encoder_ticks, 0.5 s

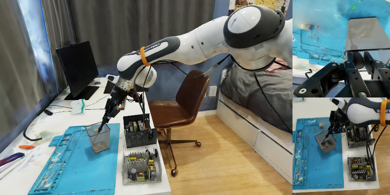R joints -12 57 43 -79 -4 136 -75, 703 346 131, 0 55 -83, -100 -1 0, 21. Camera -1 456 535, 83 -38 -40, -43 -90 -2
1909,2694,2541,1145,2006,3595,1192,21

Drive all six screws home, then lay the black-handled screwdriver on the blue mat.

1876,2595,2555,1083,2014,3560,1225,0
